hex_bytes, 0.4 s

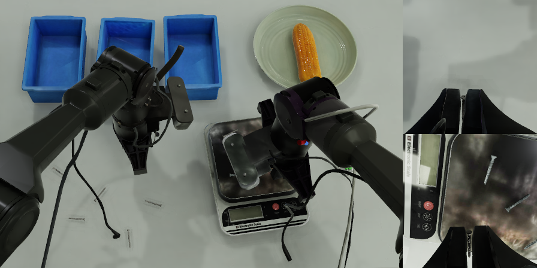R 150 777 303, 0 100 0, -34 0 94, 3. L -73 822 360, 0 100 0, 19 0 -98, 3. Camera 856, 4 91 42, 100 -4 0

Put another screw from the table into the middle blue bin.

7F87FF800800811810FFF8554F451A9D59DB4F4FFF
